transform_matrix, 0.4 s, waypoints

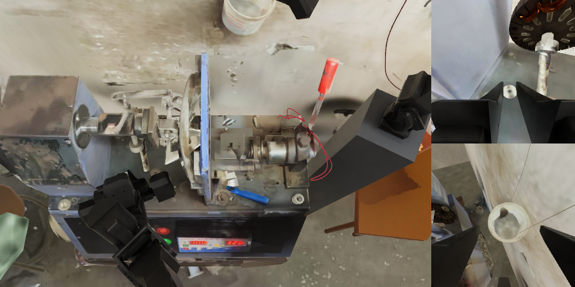R 350 -310 282, 76 0 -65, 0 -100 0, 86. L 486 107 26, 66 -55 -51, -64 -77 1, 15. Camera 228 166 757, 15 -29 -95, -88 -48 0
right matrix: 0.651 -0.005 0.759 0.350 -0.003 -1.000 -0.003 -0.310 0.759 0.000 -0.651 0.282; gripper: 0.086
left matrix: 0.392 -0.638 0.663 0.486 -0.319 -0.770 -0.553 0.107 0.863 0.005 -0.505 0.026; gripper: 0.015

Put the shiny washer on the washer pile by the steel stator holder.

right matrix: 0.652 -0.005 0.758 0.350 -0.003 -1.000 -0.003 -0.310 0.758 0.000 -0.652 0.282
left matrix: 0.432 -0.563 0.704 0.411 -0.216 -0.823 -0.526 0.137 0.876 0.075 -0.477 0.045; gripper: 0.009
